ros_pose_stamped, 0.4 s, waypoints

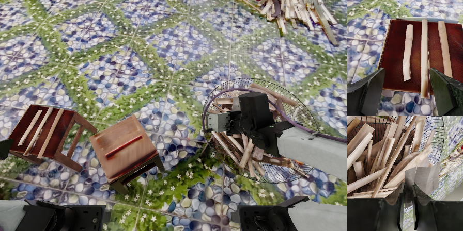R 335 -246 411, 63 10 -77, 76 8 64, 11. L 257 644 347, 97 -5 -25, -5 -100 0, 70. Camera 23 4 986, 47 -1 -88, 0 -100 2
right_pose: {position: {x: 0.3347, y: -0.2458, z: 0.4106}, orientation: {x: 0.625, y: 0.702, z: 0.262, w: 0.218}}
right_gripper: {position: 0.0110}
left_pose: {position: {x: 0.2566, y: 0.6435, z: 0.3471}, orientation: {x: 0.791, y: -0.020, z: 0.612, w: 0.016}}
left_gripper: {position: 0.0701}

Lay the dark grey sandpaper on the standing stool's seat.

right_pose: {position: {x: 0.3162, y: -0.0957, z: 0.4114}, orientation: {x: 0.507, y: 0.809, z: 0.246, w: 0.168}}
right_gripper: {position: 0.0000}
left_pose: {position: {x: 0.2569, y: 0.6434, z: 0.3472}, orientation: {x: 0.790, y: -0.021, z: 0.612, w: 0.016}}
left_gripper: {position: 0.0698}
